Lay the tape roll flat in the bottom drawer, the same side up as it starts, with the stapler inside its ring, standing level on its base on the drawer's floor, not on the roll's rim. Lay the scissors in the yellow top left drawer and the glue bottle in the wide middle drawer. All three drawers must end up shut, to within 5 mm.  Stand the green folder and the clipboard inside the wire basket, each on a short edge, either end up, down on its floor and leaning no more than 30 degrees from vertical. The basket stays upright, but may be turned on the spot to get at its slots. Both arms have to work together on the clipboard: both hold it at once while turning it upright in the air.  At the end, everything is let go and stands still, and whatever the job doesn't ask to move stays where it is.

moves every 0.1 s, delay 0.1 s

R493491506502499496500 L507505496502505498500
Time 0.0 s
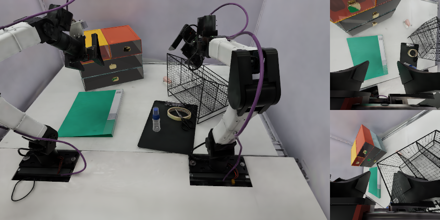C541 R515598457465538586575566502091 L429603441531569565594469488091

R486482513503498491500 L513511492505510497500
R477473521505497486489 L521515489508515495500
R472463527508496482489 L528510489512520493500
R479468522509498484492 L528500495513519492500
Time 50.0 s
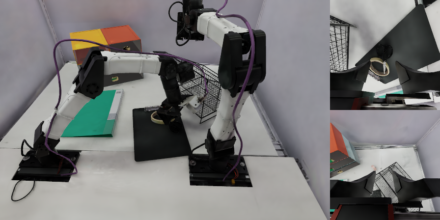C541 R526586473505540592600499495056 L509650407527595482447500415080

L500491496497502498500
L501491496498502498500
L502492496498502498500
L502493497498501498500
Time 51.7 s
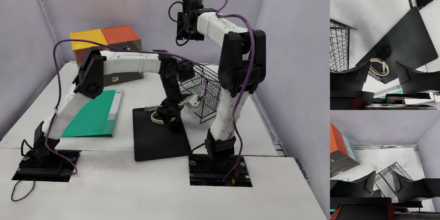C541 R526586473505540592600499495056 L509648406528594480445498417080

hold
hold
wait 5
L502511498
L506520496
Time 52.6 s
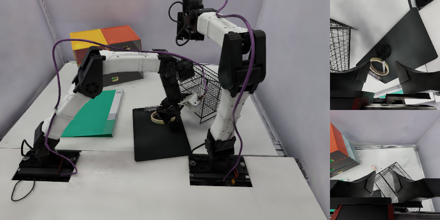C541 R526586473505540592600499495056 L509648406528594480445499417080

L507525495
L510526494
L510525494
L509526494
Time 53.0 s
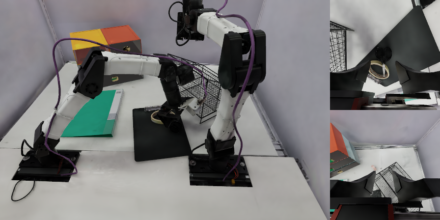C541 R526586473505540592600499495056 L510652405529594480444499417080

L507526495
L505528495500498503500
L503526496499498504500
L502524496499499504500
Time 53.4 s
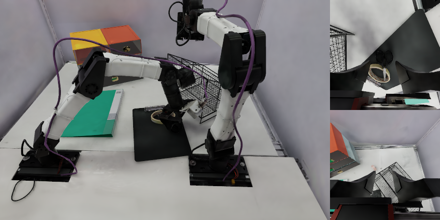C541 R526586473505540592600499495056 L512655405531593481444501417080

L500523497499499504500
L500521497499499504500
L499520497499499504500
L498519496499499505500
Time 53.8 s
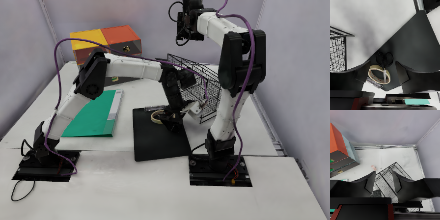C541 R526586473505540592600499495056 L512656405531593481444502417080

L498518496499499504460
L499512497500499503460
L500504499500499501460
L500503501501499501460
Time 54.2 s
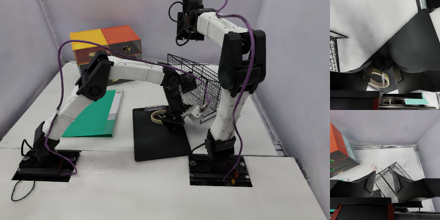C541 R526586473505540592600499495056 L512659403529594479445499417058

L500503501501500501460
L500503501501500501460
L500488501
L499473501
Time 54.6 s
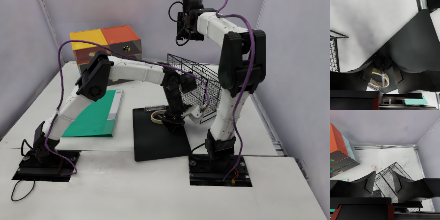C541 R526586473505540592600499495056 L512659403528594480445499416058

L499459501
L496445500
L495446499
L480452498499496500490
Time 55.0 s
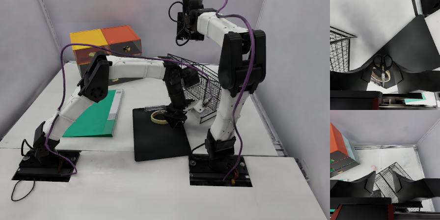C541 R526586473505540592600499495056 L514651404529594482445501416058

L466459498499492502490
L459462499499489502490
L459452504501485497490
L460448507503483493490
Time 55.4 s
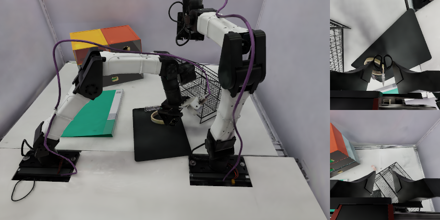C541 R526586473505540592600499495056 L506647402524595481450496414058

L458454510504481492490
L459459514504479491490
L460464514505478491490
L464467513504479491490
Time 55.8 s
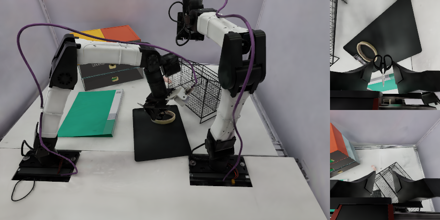C541 R526586473505540592600499495056 L493639402527595488464498407058

L463467512505479491490
L463467512505479491490
L464470511505480492490
R488503500501498500500 L462470511505479492490
